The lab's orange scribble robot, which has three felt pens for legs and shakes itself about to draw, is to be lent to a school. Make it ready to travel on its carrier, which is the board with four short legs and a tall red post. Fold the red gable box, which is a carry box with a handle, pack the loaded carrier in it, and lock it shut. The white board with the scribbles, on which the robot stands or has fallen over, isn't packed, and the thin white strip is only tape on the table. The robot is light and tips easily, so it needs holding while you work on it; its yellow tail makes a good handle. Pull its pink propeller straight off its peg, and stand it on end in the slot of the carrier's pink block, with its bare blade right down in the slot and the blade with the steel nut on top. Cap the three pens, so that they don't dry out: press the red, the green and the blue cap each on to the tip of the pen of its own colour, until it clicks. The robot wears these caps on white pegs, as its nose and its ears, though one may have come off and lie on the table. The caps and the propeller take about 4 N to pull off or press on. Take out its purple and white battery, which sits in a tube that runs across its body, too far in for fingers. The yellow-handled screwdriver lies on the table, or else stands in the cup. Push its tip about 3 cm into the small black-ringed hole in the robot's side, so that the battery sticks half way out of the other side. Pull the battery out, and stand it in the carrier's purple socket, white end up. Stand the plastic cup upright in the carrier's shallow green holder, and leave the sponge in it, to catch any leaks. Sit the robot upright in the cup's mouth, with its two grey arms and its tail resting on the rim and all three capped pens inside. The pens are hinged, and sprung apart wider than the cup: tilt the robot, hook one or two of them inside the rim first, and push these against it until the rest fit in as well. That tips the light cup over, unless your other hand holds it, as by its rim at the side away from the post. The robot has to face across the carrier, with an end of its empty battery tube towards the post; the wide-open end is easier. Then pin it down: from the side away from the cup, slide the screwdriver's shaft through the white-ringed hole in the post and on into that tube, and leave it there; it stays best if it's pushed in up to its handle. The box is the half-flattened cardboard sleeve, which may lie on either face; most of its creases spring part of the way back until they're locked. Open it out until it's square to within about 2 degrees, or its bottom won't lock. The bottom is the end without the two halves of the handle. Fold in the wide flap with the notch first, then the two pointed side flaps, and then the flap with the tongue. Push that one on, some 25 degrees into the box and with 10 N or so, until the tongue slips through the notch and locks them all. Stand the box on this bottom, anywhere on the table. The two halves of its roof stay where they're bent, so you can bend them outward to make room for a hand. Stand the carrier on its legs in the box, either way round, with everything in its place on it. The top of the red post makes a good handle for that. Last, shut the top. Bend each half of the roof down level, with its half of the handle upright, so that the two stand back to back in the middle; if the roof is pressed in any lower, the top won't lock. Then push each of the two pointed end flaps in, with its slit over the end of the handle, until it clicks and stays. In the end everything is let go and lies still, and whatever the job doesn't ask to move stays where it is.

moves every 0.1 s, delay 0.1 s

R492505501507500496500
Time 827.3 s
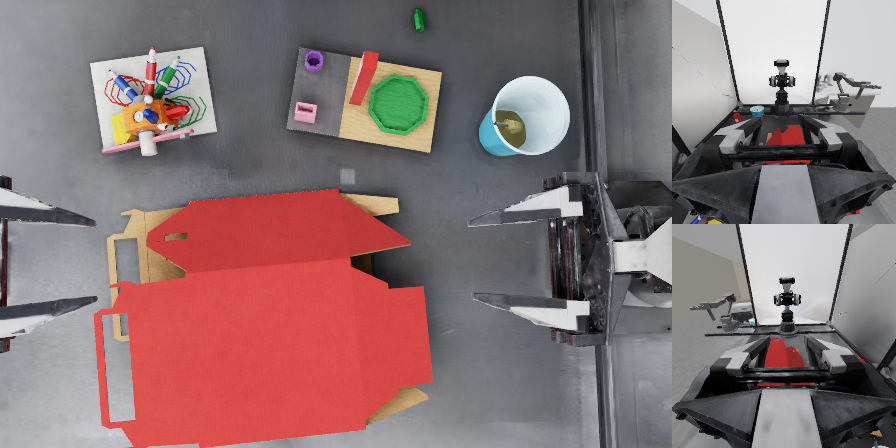C585 R540642252400494496496501600057 L459640253600495503502498400057

R484511503514500491500
R478513504518500489500
R476511505519500489500
R475511505519499489500
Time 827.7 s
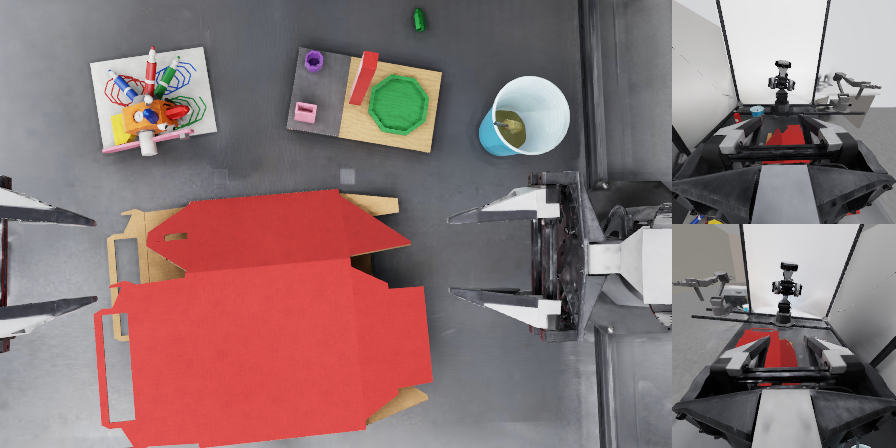C585 R535648253400506497496485599057 L459640253600495503502498400057

R476510505518499489500
R476511507518499489495
R476510507519499490495
R476511509518498490500
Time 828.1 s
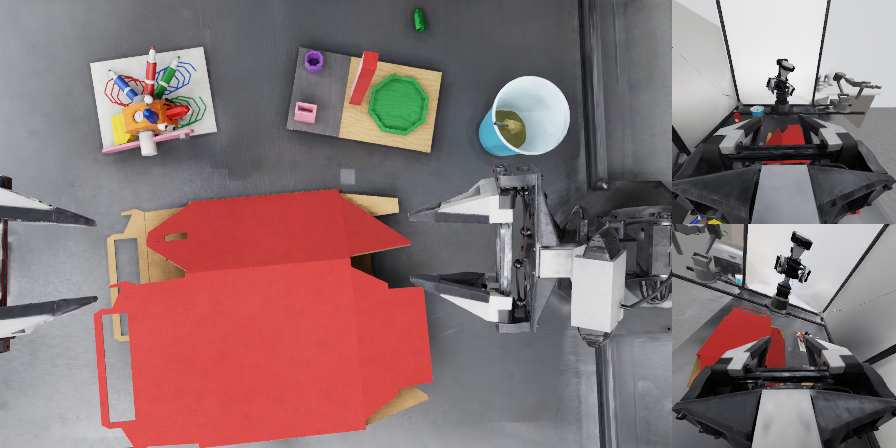C585 R527654255402522499490462592054 L459640253600495503502498400057

R476511509517498490500
R476512511517498490500
R475512513517497490500
R474511514517497490495
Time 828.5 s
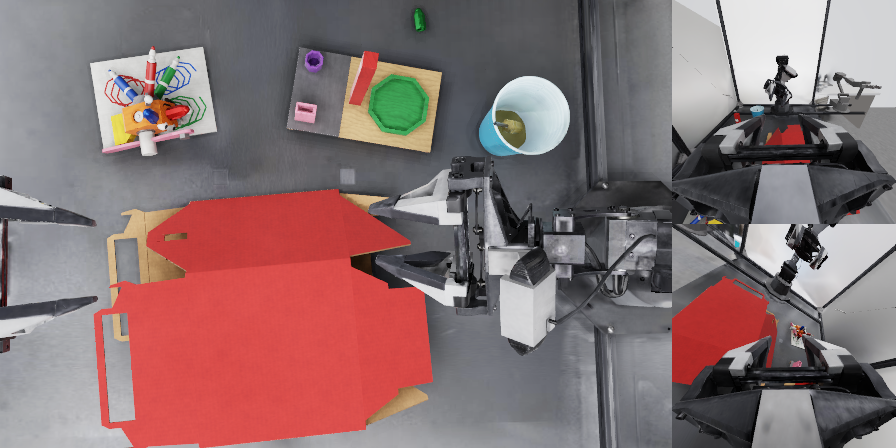C585 R519661259407536502480444581052 L459640253600495503502498400057

R474511515518496490495
R474511516518495490495
R473510517517495490500
R472511519516494490500
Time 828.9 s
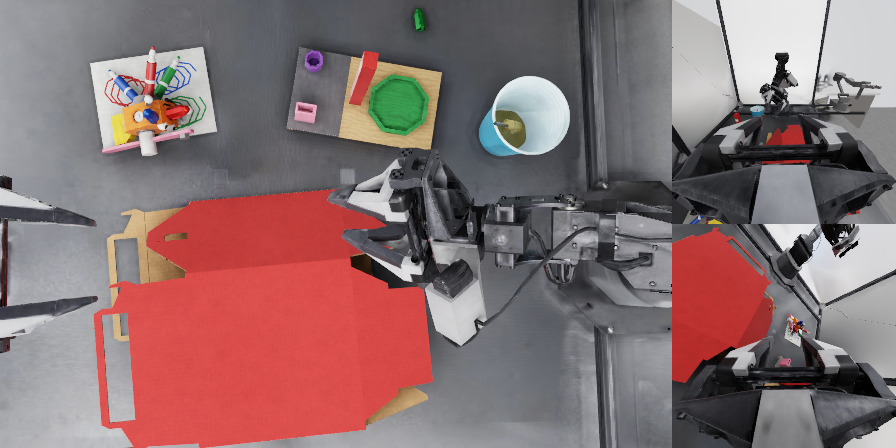C585 R511669264413549507467431564046 L459640253600495503502498400057

R470510521515494491500
R469509523513495492495
R468508524512495492495
R476502517509497495500
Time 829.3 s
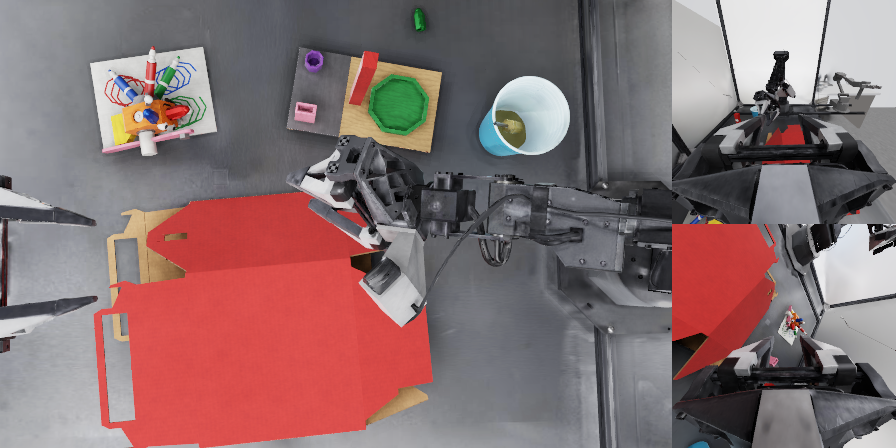C585 R501676272420559512451425544043 L459640253600495503502498400057

R475500518508497496500
R472501520511495496500
R473501520510496496500
R473499522510496497494
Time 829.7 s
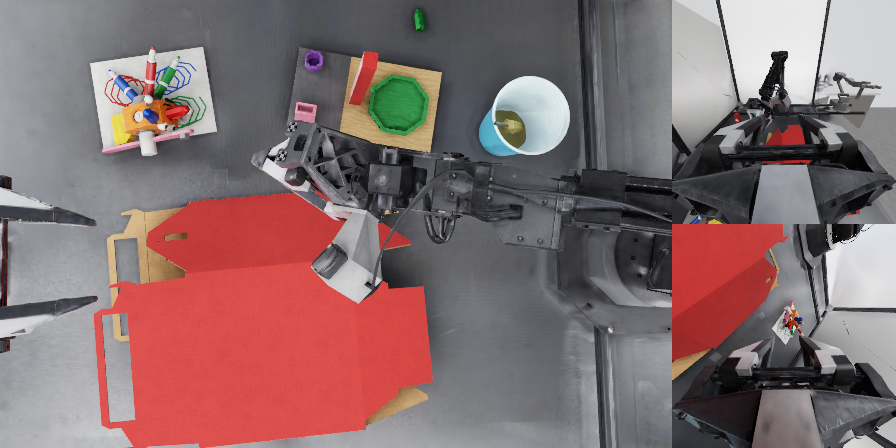C585 R493681279425565515441425531041 L459640253600495503502498400057

R470500523511495496494
R470500524510495496500
R470499526510495496500
R470500527511495496500
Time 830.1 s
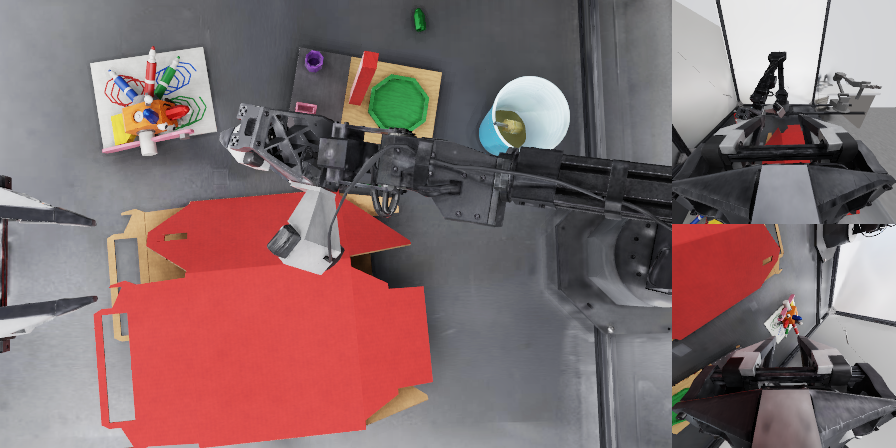C585 R484686287430569519433428517036 L459640253600495503502498400057

R470500528511496496500
R471501528511495496495
R472502528511495496495
R475501528510496496500
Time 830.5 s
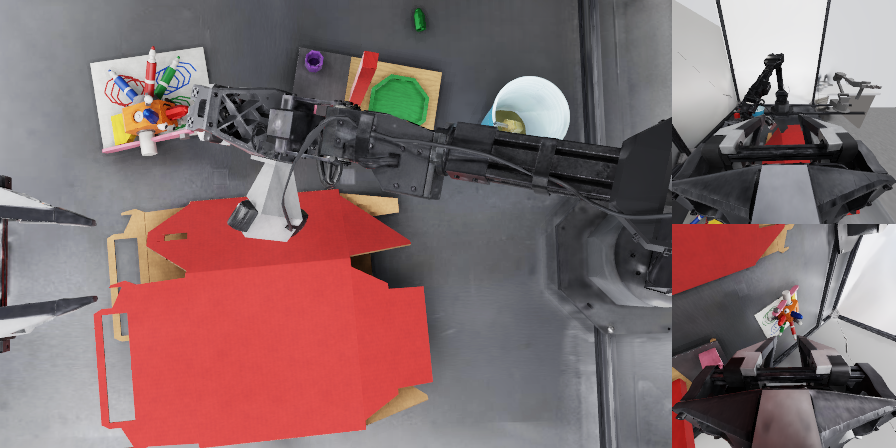C585 R474692296436573523426433503033 L459640253600495503502498400057

R481494520507497499500
R484492516506497499500
R485491515506498500500
R487491514505498500500
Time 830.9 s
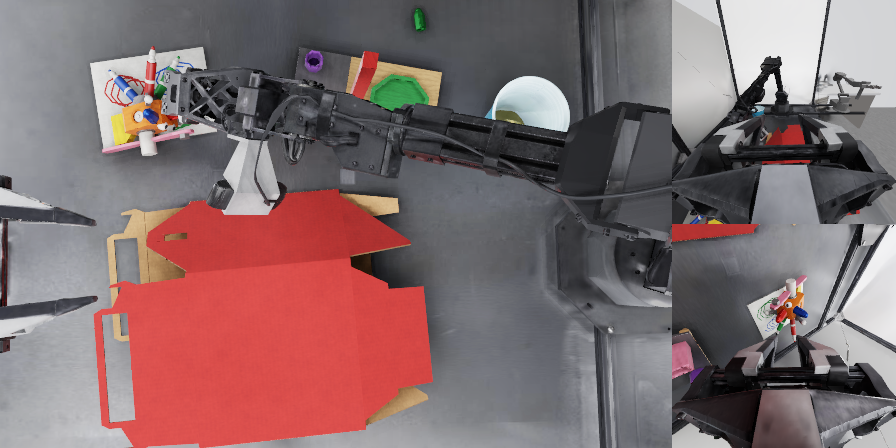C585 R469698304439575527421439493031 L459640253600495503502498400057

R488489513505499500500
R489486511504499501500
R490485509504499502500
R491483507504499502500
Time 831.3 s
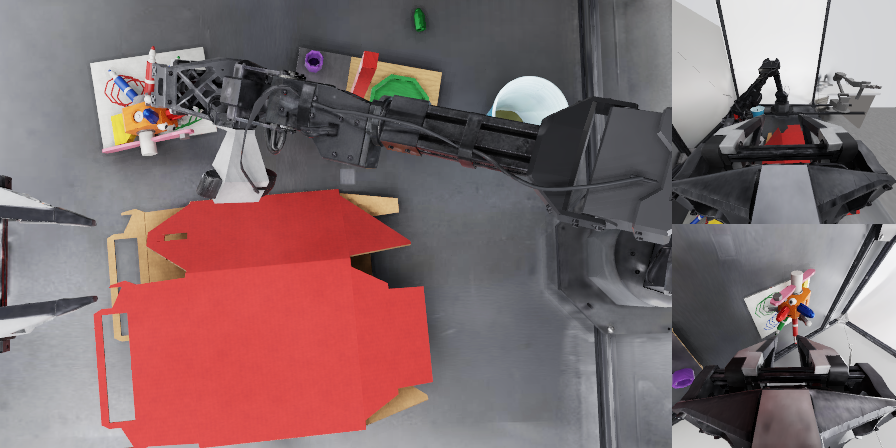C585 R466701308442576529419443489031 L459640253600495503502498400057

R491483507503499502500
R491483507503499502500
R491483508503500502500
R493482505503500503500
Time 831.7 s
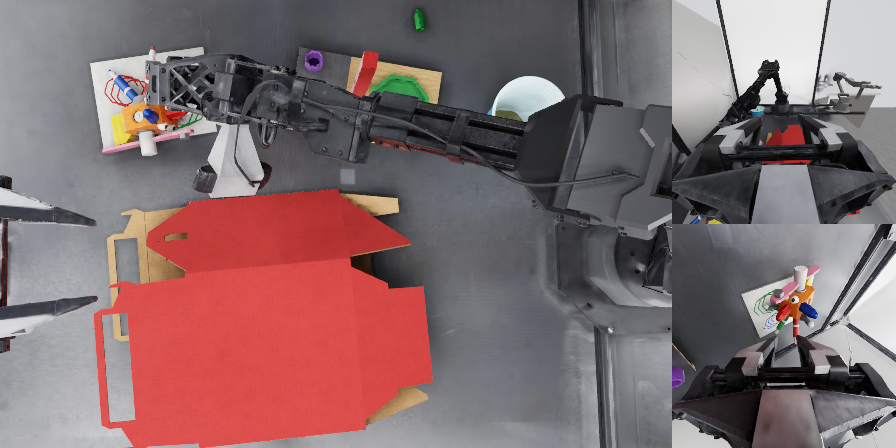C585 R465703310443577530418445486031 L459640253600495503502498400057

R494480503502500503500
R494478501501500504500
R495478501501500504500
R495478501501500504500
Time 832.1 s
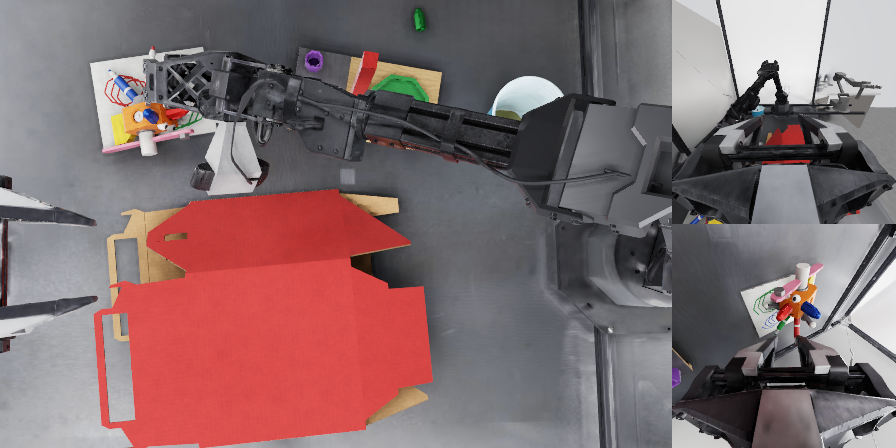C585 R465703311444577530417446485031 L459640253600496503502498400057

R495478501501500504500
R495478501501501504500
R495478502501501504500
R495478501501501504500
R495479501501500504500
R495479501501500504500
R495479500501500504500
R495479501501501504500
